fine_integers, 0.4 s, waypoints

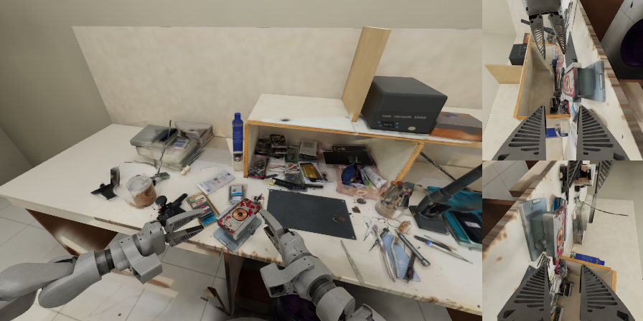R 432 -53 116, 89 35 -28, 20 24 95, 61. L 441 159 110, 60 -78 -17, -13 12 -98, 61. Base. Camera 52 25 633, 81 0 -59, 0 -100 0
43182,-5261,11575,10287,17713,12022,6055,44138,15916,10954,-7194,20181,-17178,6112,0,0,0

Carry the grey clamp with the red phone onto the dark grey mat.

45983,-3822,7811,10287,17713,12022,6056,45689,13751,7611,-7197,20185,-17195,6110,0,0,0
